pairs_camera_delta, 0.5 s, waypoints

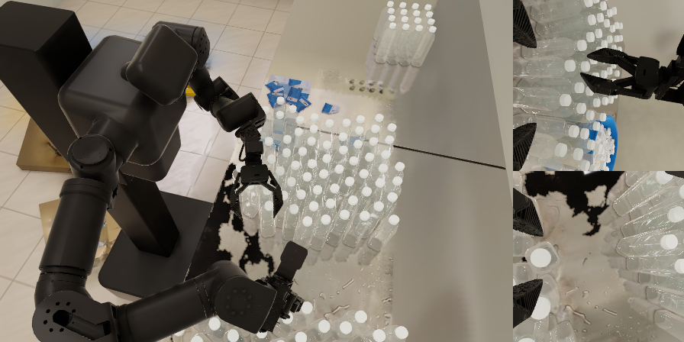R 68 313 885, 18 24 95, 87 41 -27, 54. L 6 147 953, 9 97 -23, -100 8 -5, 86. Camera 1148, 0 -55 -84

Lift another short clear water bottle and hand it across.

R: position x=+0 y=+28 z=+44 rotation rx=-0.1 ry=+0.1 rz=+0.1 grip=-13 | L: position x=+0 y=+0 z=+0 rotation rx=+0.0 ry=+0.0 rz=+0.0 grip=-1
